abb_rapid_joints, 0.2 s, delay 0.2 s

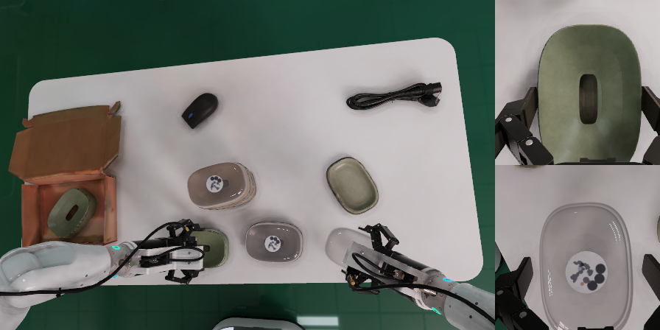R joints 73 -37 -63 45 -69 -62 -5, 371 -314 24, 17 42 -89, 93 -38 0, 103. L joints -79 64 65 -71 109 68 -36, 361 52 18, 1 -38 -93, -100 -1 0, 96. Camera 456 -200 894, 13 16 -98, 2 -99 -16
T_ROB_R: MoveAbsJ [73.2,-37.2,-62.9,44.9,-68.9,-61.7,-5.2], vmax, fine, tool0;
T_ROB_R: g_MoveTo 102.7;
T_ROB_L: MoveAbsJ [-78.6,64.3,65.2,-71.0,108.7,68.0,-36.1], vmax, fine, tool0;
T_ROB_L: g_MoveTo 96.3;

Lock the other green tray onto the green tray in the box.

T_ROB_R: MoveAbsJ [73.9,-36.5,-63.1,45.8,-69.1,-62.5,-4.3], vmax, fine, tool0;
T_ROB_R: g_MoveTo 103.2;
T_ROB_L: MoveAbsJ [-79.2,64.0,65.0,-71.7,108.6,68.9,-37.0], vmax, fine, tool0;
T_ROB_L: g_MoveTo 82.8;
